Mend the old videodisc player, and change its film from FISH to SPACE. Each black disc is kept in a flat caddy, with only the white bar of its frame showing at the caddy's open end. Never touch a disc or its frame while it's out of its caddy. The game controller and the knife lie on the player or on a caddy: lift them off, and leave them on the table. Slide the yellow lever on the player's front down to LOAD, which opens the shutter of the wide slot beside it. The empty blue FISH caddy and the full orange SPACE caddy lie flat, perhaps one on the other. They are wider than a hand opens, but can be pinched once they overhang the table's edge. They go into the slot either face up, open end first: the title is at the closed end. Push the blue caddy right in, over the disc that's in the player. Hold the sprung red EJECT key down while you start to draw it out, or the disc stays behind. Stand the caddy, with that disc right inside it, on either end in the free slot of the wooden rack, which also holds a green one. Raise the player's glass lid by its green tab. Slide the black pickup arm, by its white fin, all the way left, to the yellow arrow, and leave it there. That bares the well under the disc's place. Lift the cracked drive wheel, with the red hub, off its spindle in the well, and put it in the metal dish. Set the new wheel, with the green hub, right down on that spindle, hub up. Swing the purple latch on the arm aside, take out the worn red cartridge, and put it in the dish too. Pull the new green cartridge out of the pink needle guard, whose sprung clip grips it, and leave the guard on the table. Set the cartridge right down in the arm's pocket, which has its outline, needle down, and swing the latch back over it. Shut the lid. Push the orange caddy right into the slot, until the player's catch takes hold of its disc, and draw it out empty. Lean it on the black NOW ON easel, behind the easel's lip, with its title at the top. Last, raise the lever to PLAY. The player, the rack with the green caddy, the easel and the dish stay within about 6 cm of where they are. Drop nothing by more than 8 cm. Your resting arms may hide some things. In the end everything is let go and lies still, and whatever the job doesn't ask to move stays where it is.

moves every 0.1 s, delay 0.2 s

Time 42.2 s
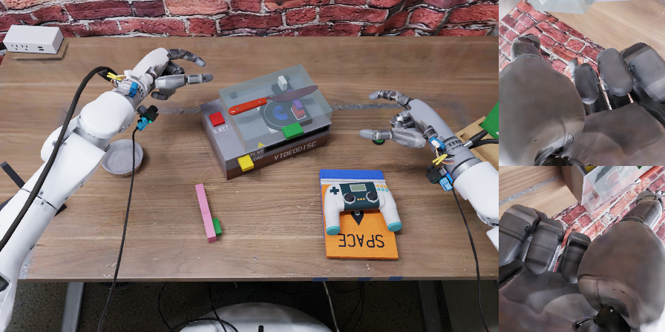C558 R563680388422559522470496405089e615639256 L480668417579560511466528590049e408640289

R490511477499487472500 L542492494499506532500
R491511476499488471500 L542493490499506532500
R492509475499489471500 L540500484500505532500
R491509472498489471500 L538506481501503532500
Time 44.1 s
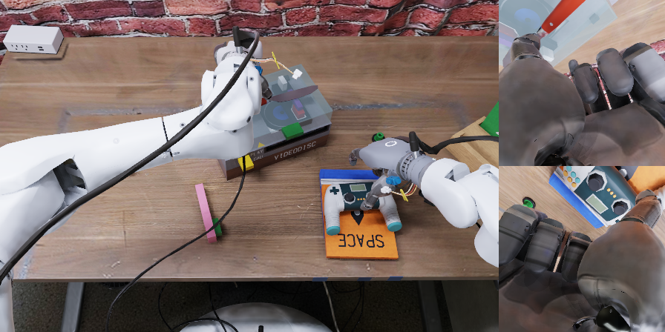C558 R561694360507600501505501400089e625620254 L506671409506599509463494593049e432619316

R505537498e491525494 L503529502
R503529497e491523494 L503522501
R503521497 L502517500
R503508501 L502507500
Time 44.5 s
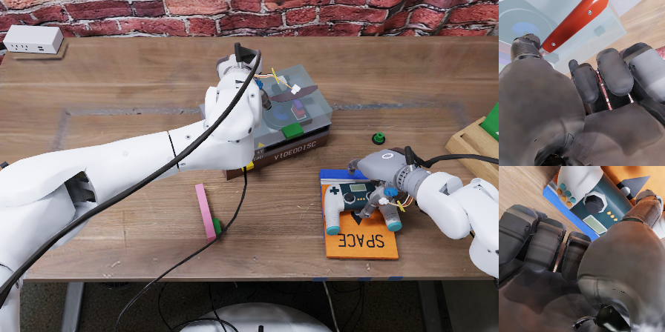C558 R562707359507600500507500400089e623625253 L506683410506599508463494593049e433623315

R500503501 L501505499
L501505498
L501505498
L501505497
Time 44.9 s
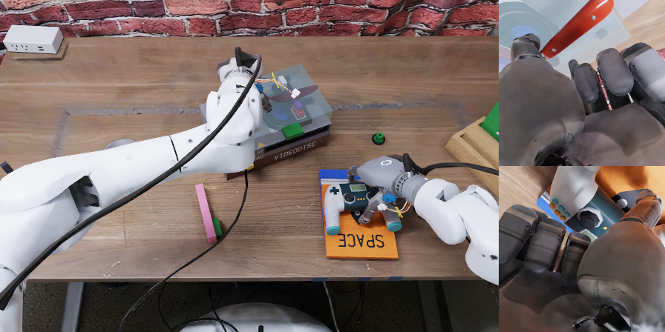C558 R563709360507600500506500400089e622628252 L507683410506599509463494593049e434625314

L501505497
L501505497
L501505497
L501505497
L501505497
L501505497
L501505497
L501505497
R500500500500500500460 L500504498497500500460
R500500500500500500460 L500503498495501499460
R501500499499500500460 L498501500497500500480
R501500499499500500460 L498500501499500500490
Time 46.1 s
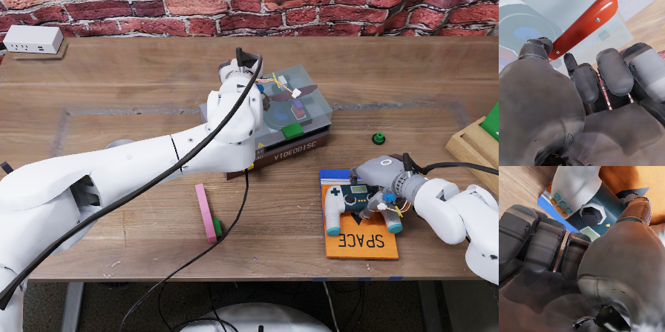C558 R563709360507600501506500400063e622628252 L507684410507600506464497593013e434624314

R500500499500500500460 L501501500499500500490
R500500499500500500460 L502501499499500500490
hold
hold
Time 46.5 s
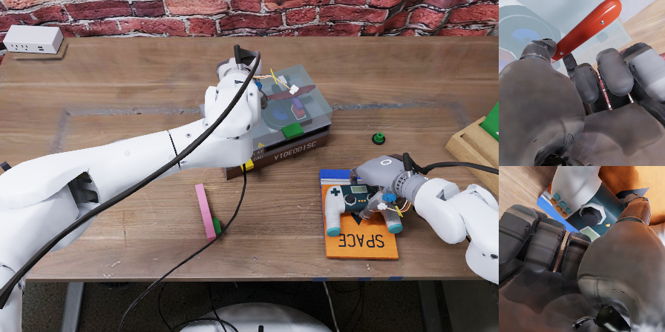C558 R563709360507600500506500400063e622627252 L506684410507600505463497593013e434623315

R501487500 L500486500502500500490
R501475500 L499472501503500501490
R515465511501504501490 L484466513504499501490
R529463518502508502490e505490493 L470469525503499500490
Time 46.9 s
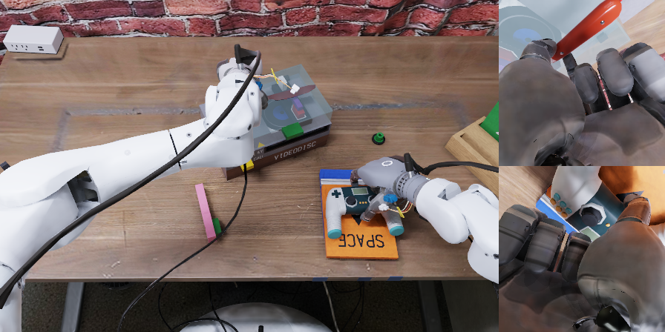C558 R563706358507600498506498400063e623625251 L506680410506600506463497593013e432622315

R549476520502511501490e503494487 L454484532
R558489518502512502490 L450493535502498499490
R565501513501511500490 L446506532502497499490
R565504510501509499490 L446513529501497500490
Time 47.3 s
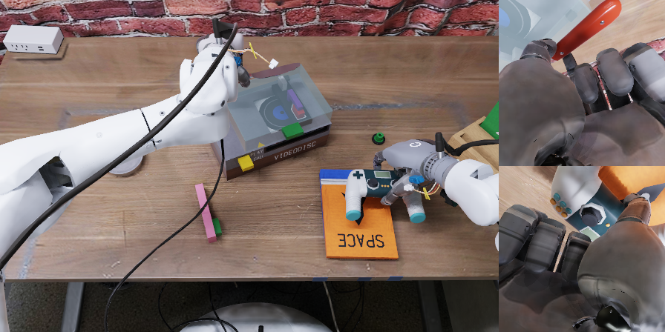C558 R579698363503600498493498400063e625621249 L492673420506599509463494593013e426617315

R564509504501507498490e498508485 L446525522
R563512501502506498490e496514484 L448530518
R548521498501504499490 L451540510500500500490
R535525500501503498490 L456545505
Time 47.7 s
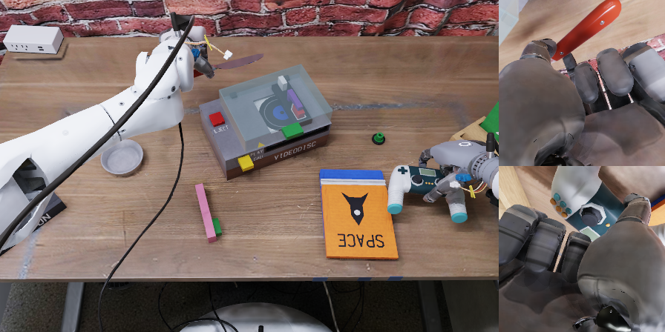C558 R603703363505600497484498401063e626621245 L472682430506599510461493592013e420619312

R515526500 L461550499499501501490
R504524501e492519501 L466552495
R499516503e493517501 L475548496498500501490
R499510503 L484545496
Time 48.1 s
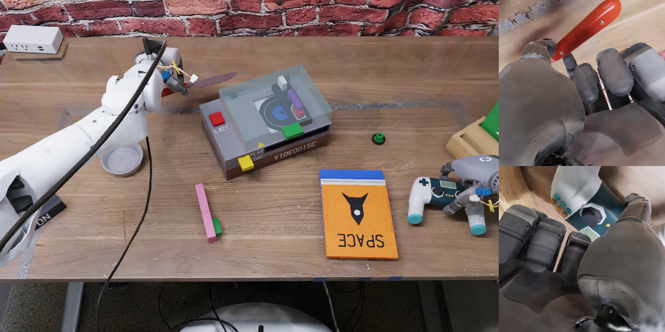C558 R612713363507600498482499402063e624625243 L458700431506599510463493593013e418625309

R501503503 L495533499
R500503501 L497526499
R500502500 L497517501
R500503499 L499512501
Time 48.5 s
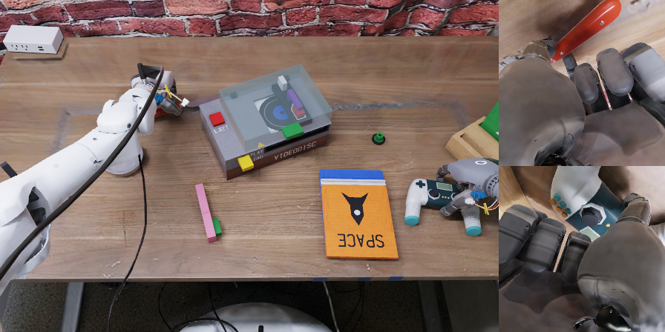C558 R611715364507600499482500402063e623628244 L454714430505600508463495593013e422629308

R500502499 L498506501
R500502499 L499502500
R500502499
R500502499
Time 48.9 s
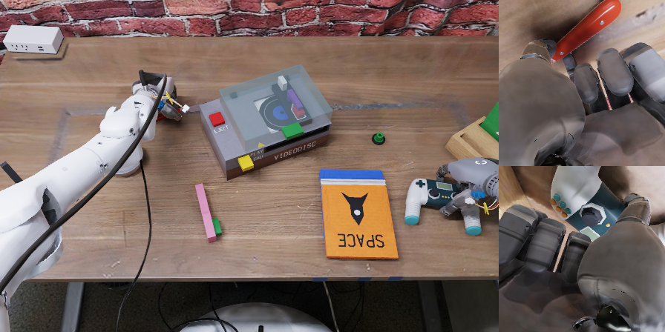C558 R611715364507600499482500402063e623629244 L454717430505600508463495593013e425631308

R500502499
R500502499
R500502498
R500502498
R500502498
R500502498
R500502498
R500502498
R500502498
R500501499500500500528 L500500500500501500535
R500500500500500500528 L500500500500501500535
R501500500500500500523 L500500500500500500525
R501497502 L502502498
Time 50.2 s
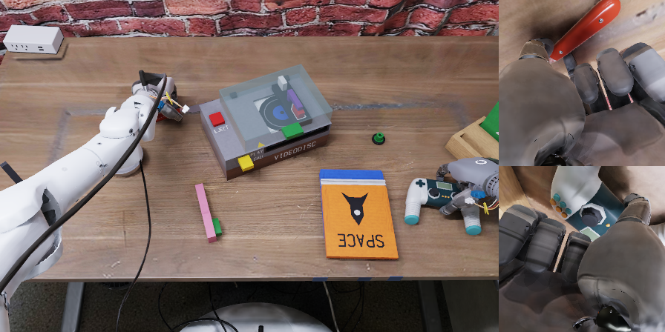C558 R611716363507600498481499402082e623628244 L453717431505600509463494593040e424631308

R500484503 L503488498
R500471503 L503474498
R500458505 L504455495502505502500
R499454505 L507445491504510503500
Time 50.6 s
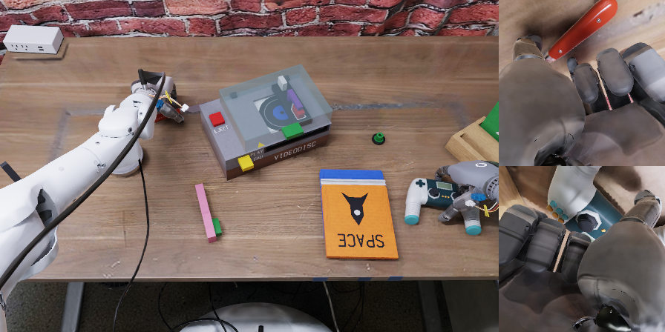C558 R611712362506600497481498402085e623627243 L454714429505600506463496593043e420629307

R483458512498496500500 L514449475505519508500
R468463518495493499500e498501524 L520457461506525513500
R453475524493489499500e492511538 L525469452506528515500
R443486525492488500500 L527476450505529515500
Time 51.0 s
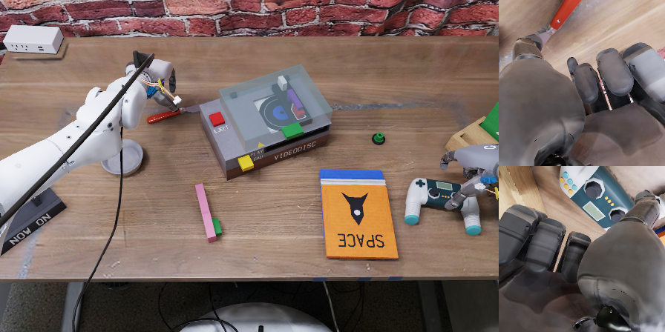C558 R607699364507599492485493401085e624623247 L456695420495599513486487598043e405621301

R441494524491487498500 L527482449505528516500
R441497522490487497500 L527484450507527517500
R442502521489488496500 L530488450507526518500
R445506521490488495500 L531491451507526518500
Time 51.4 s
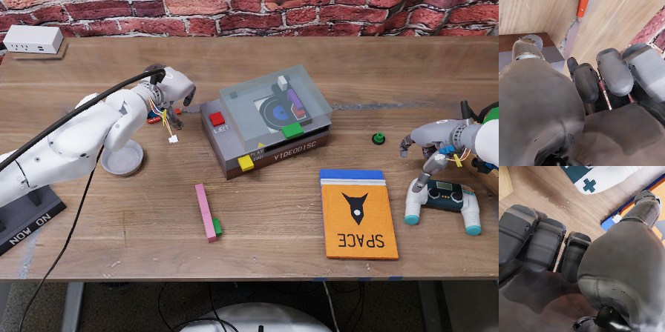C558 R584698372512597478502478402085e618629265 L465687400479594526528480594043e393614294

R455509517492490495500 L533493454508525518500
R466510514493493496500 L534496457509525518500
R485505509496497498500 L540501461509524518500
R496499505e500492508 L542505465510523519500
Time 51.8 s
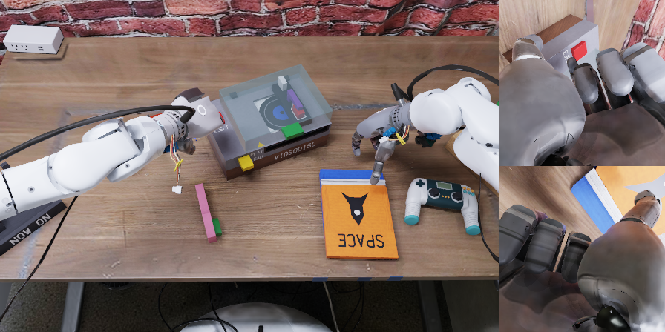C558 R566703377521592468513464407085e607633283 L477685382468582547564482575043e390611291

R504497503e506490502 L548513473511523519500
R502496503 L550520480512522519500
R499496503 L541524492510517516500
R500495504 L531526499508513513500
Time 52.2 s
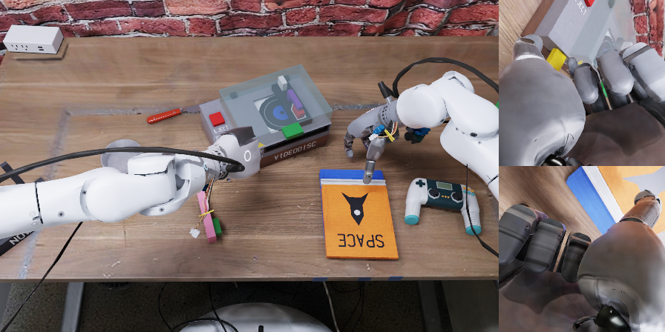C558 R565704378522591466513463408085e605631287 L495689372466562571587493548043e396615296

R500496503 L513516504505506507500
R500497502 L503507501
L498500502
L499499502
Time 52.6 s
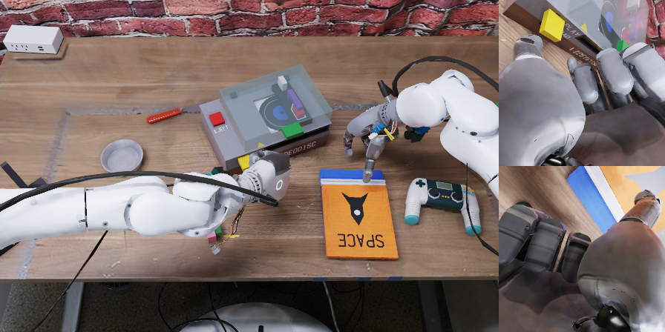C558 R565703378522592467514463408085e605631287 L503696371468553579593500538043e403619302

L500499502
L500499502
hold
hold
hold
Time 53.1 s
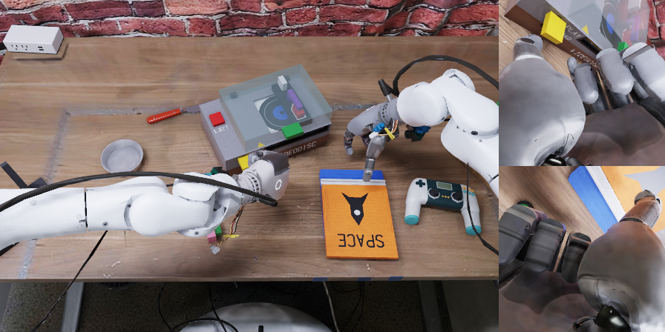C558 R565703379522592467513464408085e605631287 L503696371468553579593500538043e403620302

R499513499500500499483 L497503508500500500506
R499525498501499498483 L494507515500500500506
R499530495500498499493 L492509518
R500528494 L493510517
R501516492 L494509513
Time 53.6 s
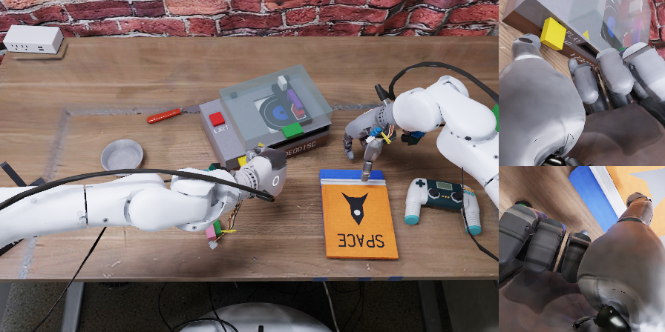C558 R564709379524592469514465407069e604632287 L501698376468553579593500538048e404620302

R500508487 L495508510
R500503484 L498504504
R500502482
R499502475
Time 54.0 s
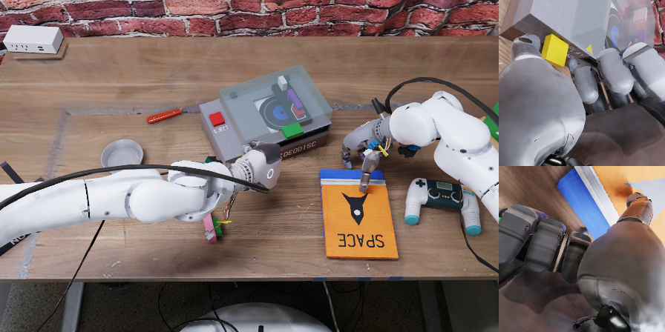C558 R565713375524592469514465407069e606634283 L499700380468553579593500538048e405620302

R499502470
R498502467
R498502467
R498502466
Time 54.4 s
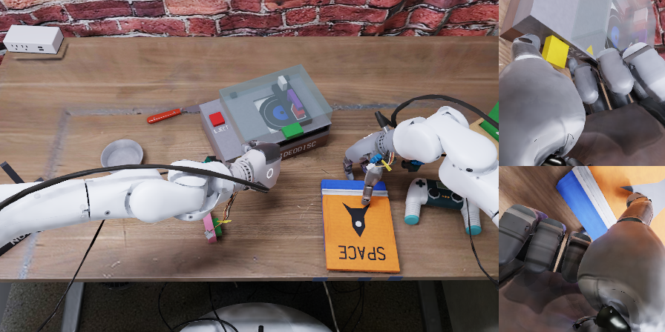C558 R565713366524592469514465407069e611634276 L499700380468553579593500538048e405620302

R498502467e516492479
R498502467e515490480
R498502468
R498502474
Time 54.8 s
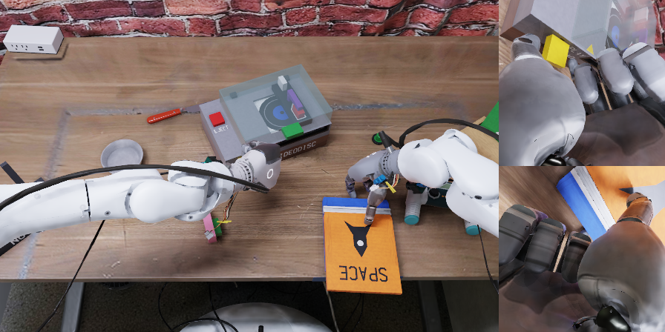C558 R565713354524592469514465407069e616632268 L499700380468553579593500538048e405620302

R498502480
R499502488
R499502494
R500502497
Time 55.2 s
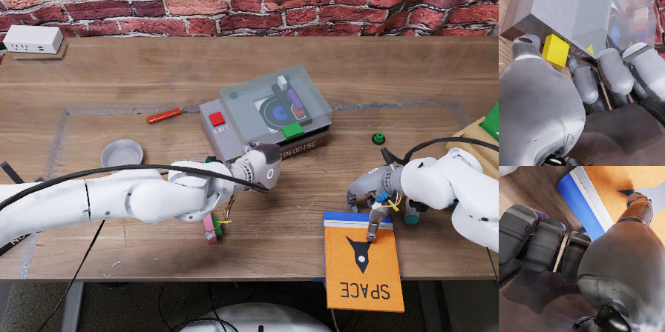C558 R564713347524592469514465407069e619629263 L499700380468553579593500538048e405620302

R500502498
R500502498
R500502497
R500502498
R500501498
R500501498
R500501498
R500501498
R500501498
R500501498
R500490502 L500500500500499499466
R500479506 L500500500500499499466
R499465509499504505500 L500500501500500500487
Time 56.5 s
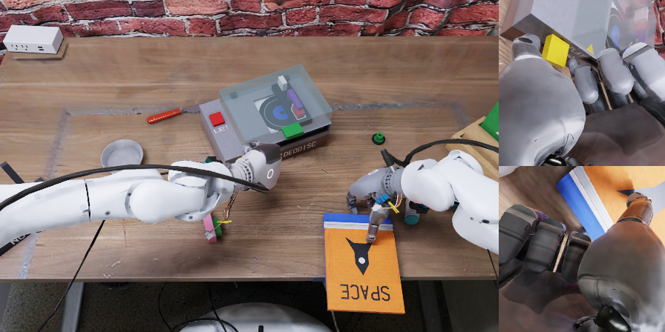C558 R564713346524591467514463408069e620628262 L499701379468553578592500538029e405620302

R499455512500509511500 L502498501500500500494
R502466510498515517500 L502498501500500499494
R502481506496518521500 L502498501500500499494
R507494503495521521500 L502503501500500499504
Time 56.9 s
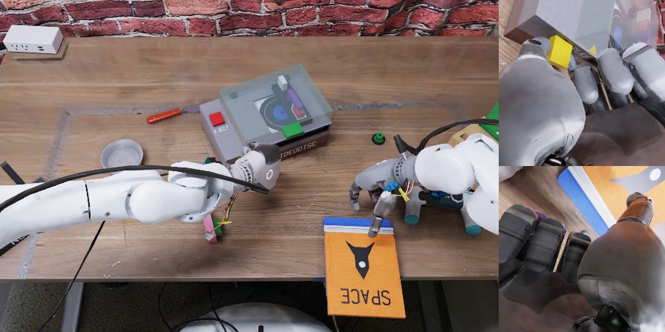C558 R561700345505592460511460409069e622625260 L499701379467553578592500539024e405621302

R509497502495522520500e502507473 L502508501
R510498499494522520500e499512471 L502510501
R509498497494523520500 L502510501
R513498497493524519500 L502508501
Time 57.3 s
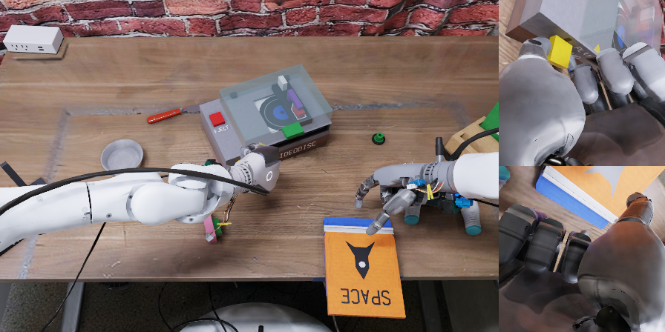C558 R561699342464582455499451413069e623625251 L499704379467553578592500538024e405622302

R513498494493524518500 L502506501
R517498493493524517500 L502505501
R518496491492524517500 L502505501
R520497488491525516500 L502502501
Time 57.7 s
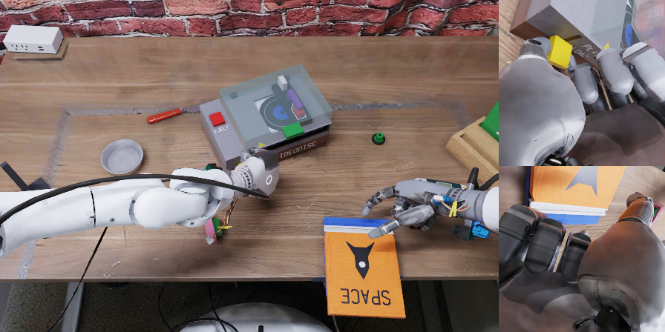C558 R564699338430561463488439421069e622630237 L499707379467553578592500539024e406623302

R522496487491526515500 L501502501
R500500500500500500500 L500500500
R500500500500500500500 L500500500
R501493505500504503500
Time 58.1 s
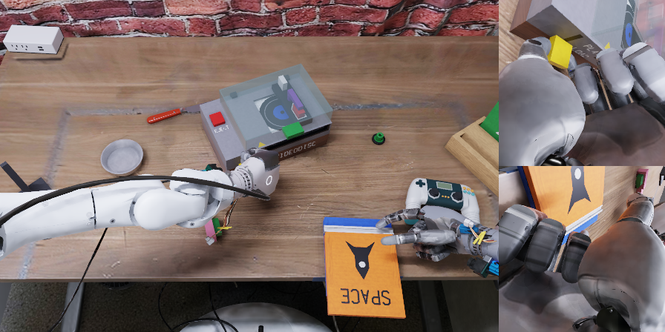C558 R568700332414545475482428433069e619633224 L499706379468553578592500538024e406623302

R507503498498505501500
R512494509503504498500
R518490513504507498500
R521491501498516505500
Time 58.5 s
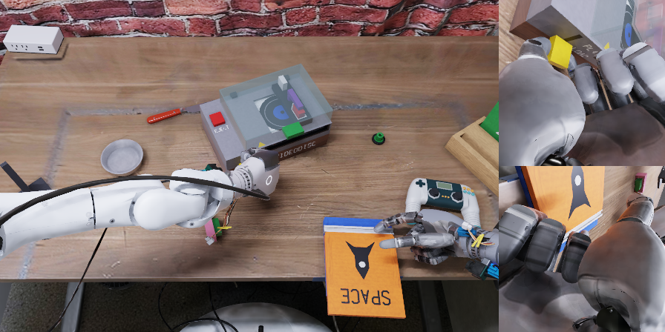C558 R568699332412542479482427434069e618633222 L499707379468553578592500538024e406623302

R522494488492523511500
R524500478488526513500
R525498478488526512500
R524500475487525510500
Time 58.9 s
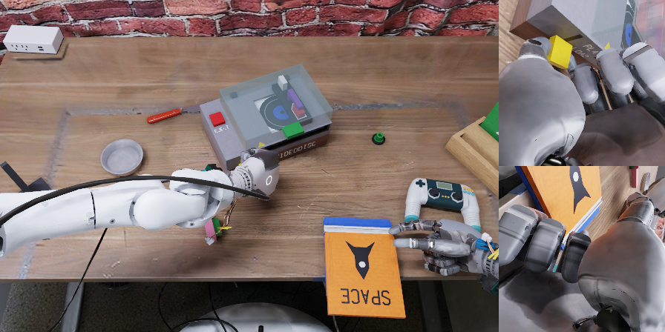C558 R575697328404527501477418447069e613634211 L499707379468553578592500538024e406624302

R524503472486525509500
R521507469485524509500
R519510468484524509500
R514514466483523508500
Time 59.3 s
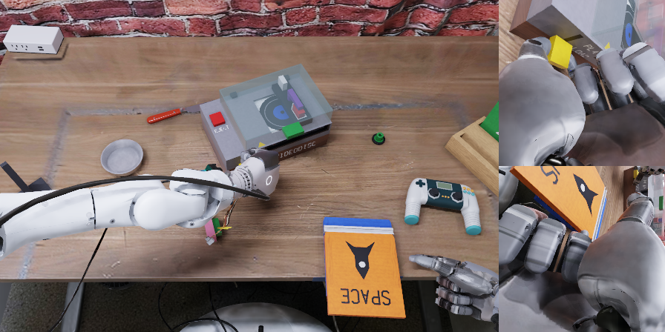C558 R582699315406513531479406474069e602634195 L499707379468553578592500538024e406624302

R511517464482523507500
R501522466481521507500
R493525469481520507500e464509487
R483522490489512503500e478509496
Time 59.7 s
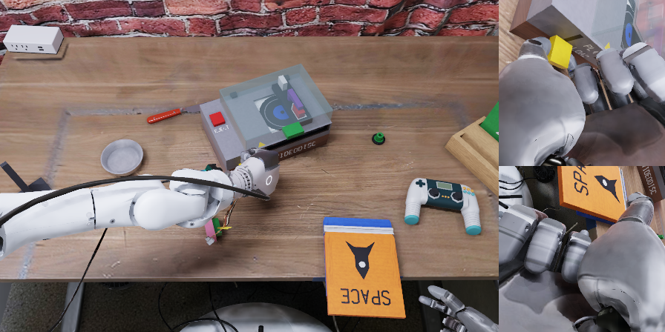C558 R583707300419512557490401506069e589636185 L499707379468553578592500539024e406624302

R478521505495504500500
R483510510
R494502506
R503501502
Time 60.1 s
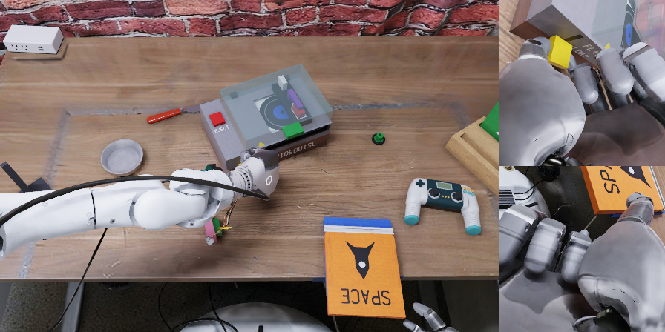C558 R576714299425514564496402517069e581639183 L499707379468553578592500539024e406624302

R503501502
R503501502
R504501502
R503500501
hold
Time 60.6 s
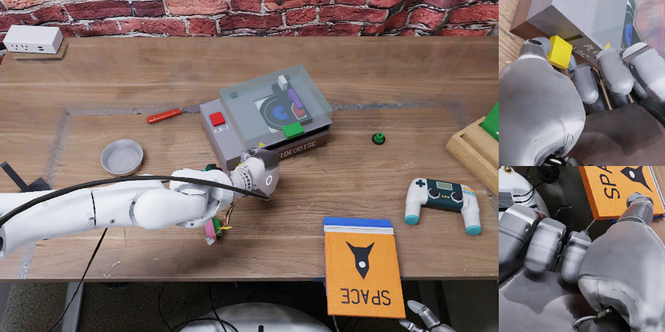C558 R576714299425515564495402517069e580640184 L499707379468553578592500539024e406624302

hold
hold
hold
hold
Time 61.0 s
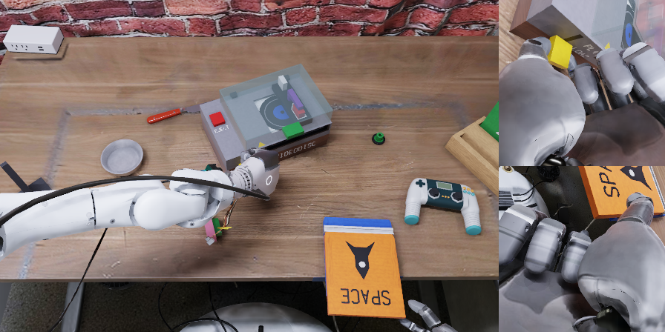C558 R576714299425515564495402517069e580640184 L499707379468553578592500539024e406624302

hold
R487503502501500500470 L500501500
R474506504501500501470 L501503500
R468505508501500503489 L501504500
R474503512 L501505500
R485500510 L501505500
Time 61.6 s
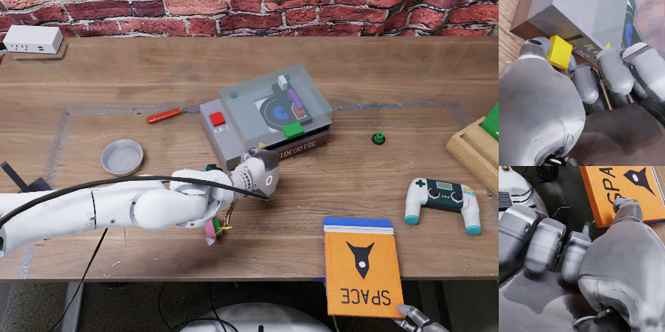C558 R570716301425515565495402517038e577641184 L499707379467553578592499539024e406624302

R493499505e503500502 L501505500
R498500500e505498500 L501505500
R499502498 L501505499
R500500500 L500500500
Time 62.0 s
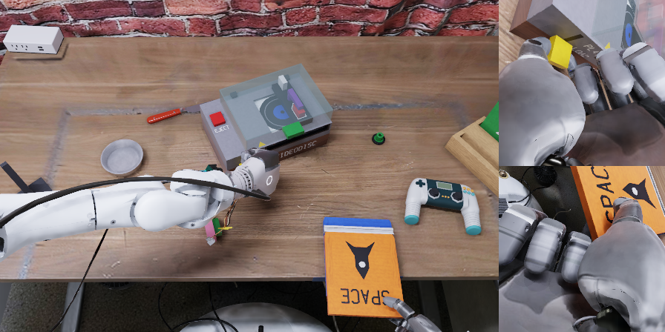C558 R567716304425514565495401515038e576643185 L499706380468553578592499539024e406624302

R500500500 L500500500
L499496500
L499496500
L499497500
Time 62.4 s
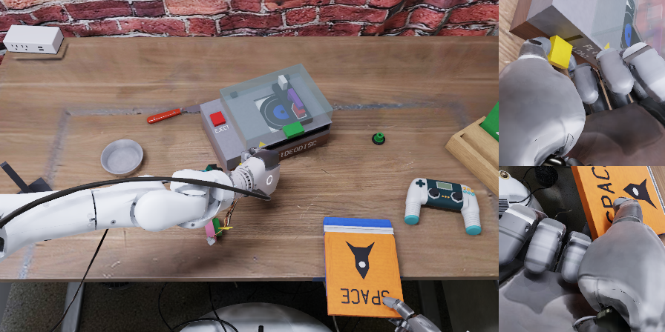C558 R567716304425514564496401516038e577643185 L499706380468554578592499539024e406624302

hold
hold
hold
hold
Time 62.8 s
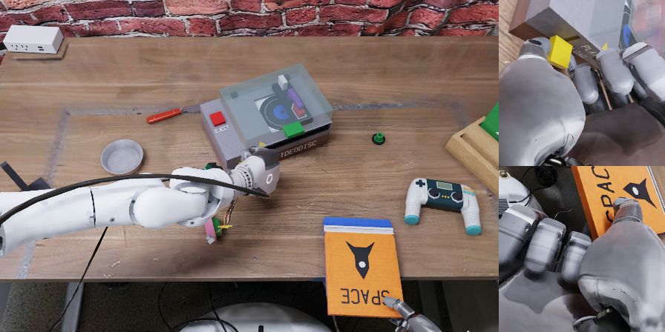C558 R567716304425514565496401516038e577643185 L499706380468554578592499539024e406623302

hold
R500500500500500500461 L499500500500500500529
R500500500500500499461 L499500500500500500529
R500500500500500500490 L499501500500499500517
R499499500500500500494 L499502500
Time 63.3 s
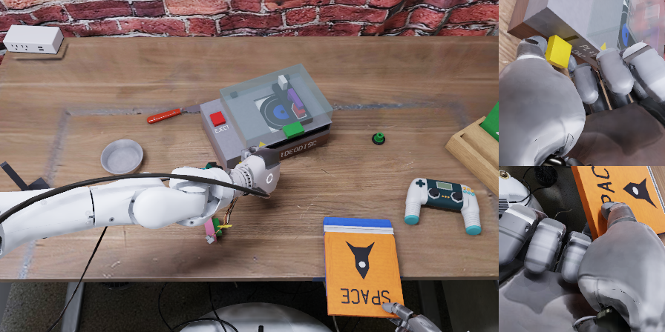C558 R567716304425514565496401516009e577643185 L499705380468553578592499538046e406623302

R499500500500500500494 L504494489
R500500500500500500494 L509487478
R499488500 L515470474500496492500
R498476501 L515458477500490486500
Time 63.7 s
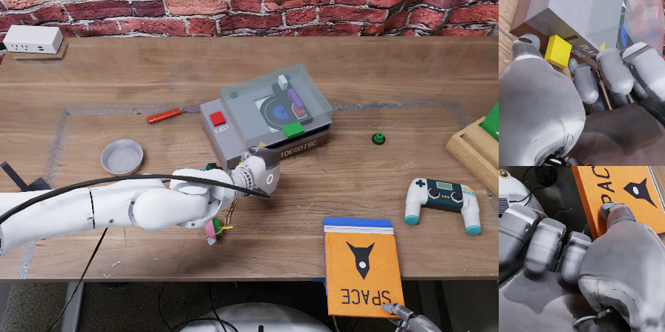C558 R567716304425514565496401516009e577643185 L500703376467553578592499539048e405623301

R482477506501498499494e500497497 L509453492499485479500
R466485509501497499494e497500499 L505455503499482475500
R447492510501496501494 L494462516499479475500
R441495511501496501494 L491468519498479475500
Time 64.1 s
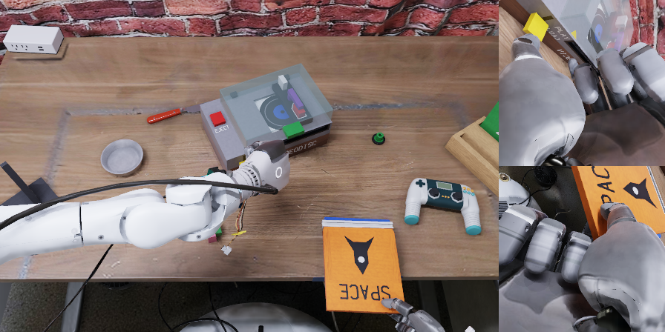C558 R561709305424515564494402516009e575643185 L503685373468562571579477556048e401625296

R439495513501495501494 L484477525498479475500
R439495513501495502494 L482482528498478475500
R440496514501496502494 L478490531497477476500
R440496513501496502494e486514514 L479493533497478477500
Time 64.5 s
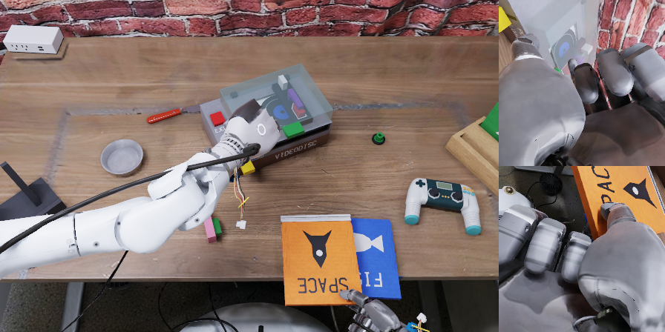C558 R540709309421516559493402516009e569647188 L499675382473575560547456577048e401630293

R452503510501496502494e493511512 L476500534498477477500
R465514506501497501494 L476505535498476477500
R483521502 L477517533497476478500
R490519500 L477523533498476479500
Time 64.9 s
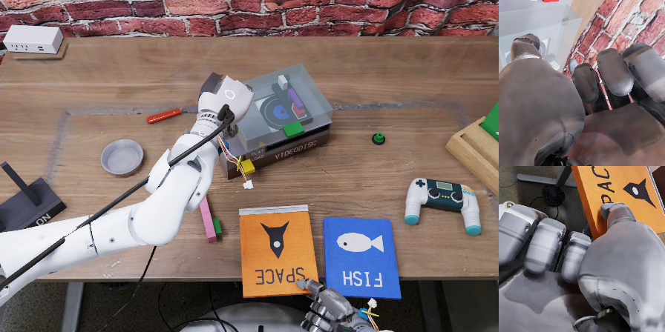C558 R523712314419515557492401515009e565651192 L491673396483585549504451587048e408638291

R497516500 L480528526498480483500
R498512500 L483529520498483486500
R498505501 L490518510498490493500
R498501501 L495508503499496498500
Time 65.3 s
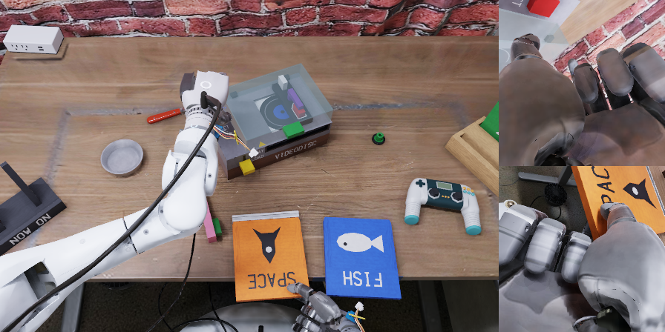C558 R521718314418514556493401515009e566652193 L484682407492590544469456584048e418647290

L498502501
hold
L500503499
L500502499
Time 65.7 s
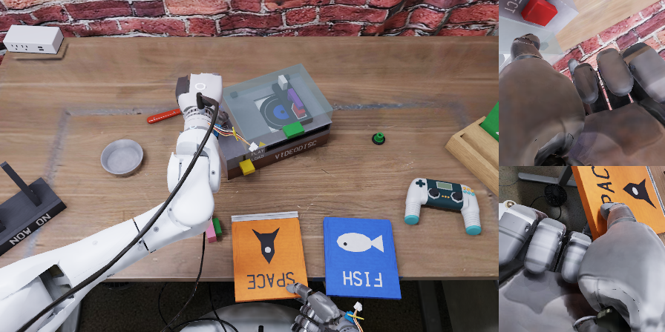C558 R521718314418514556493401515009e566652194 L483683408492590543465457583048e422649290

L500502499
hold
hold
hold
hold
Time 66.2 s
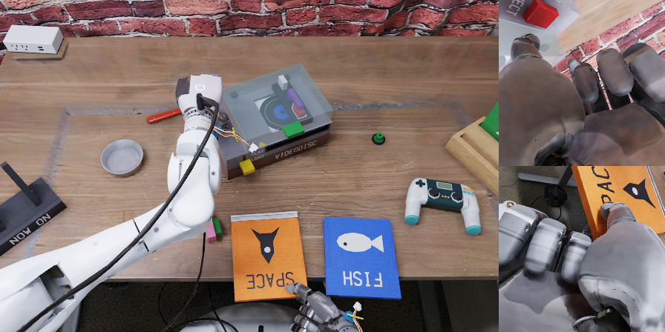C558 R521718314418514556493401515009e566652194 L483684408492590543465457583048e422649290

R501500500500500500533 L500500500500500500460
R501500500500500500533 L500500500500500500460
R500500500500500500524 L500500500500500500476
R500500500500500500505 L500500500500500500495
R511499493
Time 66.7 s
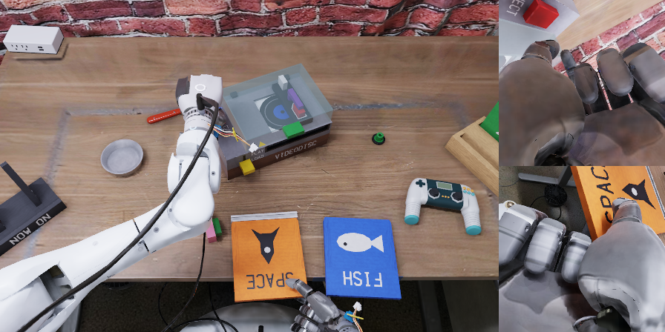C558 R521718314418514556493401515036e566652193 L483684408492590543465457583000e422649290

R521497486
R535497480499502499500
R540496478499503499500
R549497477500507499500
